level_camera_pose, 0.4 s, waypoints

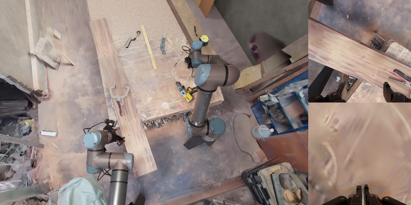R 316 1382 851, 0 100 0, -68 0 73, 7. L -216 1103 194, 23 94 25, -72 0 70, 67. Camera 1397, 0 94 35, 100 0 0
R579846463500600500432500573007 L446776298523594525428500570067

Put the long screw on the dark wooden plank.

R580833463500600500432500573000 L446776298523594525428500570066
